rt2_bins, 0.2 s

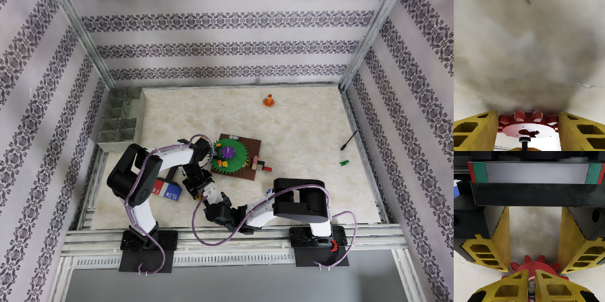R 156 100 31, 69 54 -48, 61 -79 -1, 4. L 177 113 14, -31 -23 -92, 60 -80 0, 43. Camera -177 22 957, 50 0 -87, -2 -100 -1

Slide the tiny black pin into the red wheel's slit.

0 129 127 127 126 128 127 255 128 128 128 128 128 128 154
